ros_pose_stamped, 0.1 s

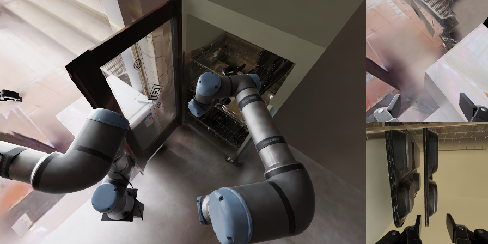R 505 -309 780, 66 -75 9, 75 66 0, 43. L 326 697 741, 46 9 -88, 24 -97 2, 88. Camera -113 -39 1314, 53 2 -85, 3 -100 0
right_pose: {position: {x: 0.5055, y: -0.3091, z: 0.7804}, orientation: {x: 0.277, y: 0.614, z: -0.304, w: 0.674}}
right_gripper: {position: 0.0426}
left_pose: {position: {x: 0.3262, y: 0.6974, z: 0.7409}, orientation: {x: -0.963, y: -0.121, z: -0.240, w: 0.018}}
left_gripper: {position: 0.0876}

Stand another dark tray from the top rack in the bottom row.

right_pose: {position: {x: 0.5106, y: -0.3148, z: 0.7810}, orientation: {x: 0.277, y: 0.614, z: -0.304, w: 0.673}}
right_gripper: {position: 0.0429}
left_pose: {position: {x: 0.3263, y: 0.6973, z: 0.7408}, orientation: {x: -0.963, y: -0.121, z: -0.240, w: 0.018}}
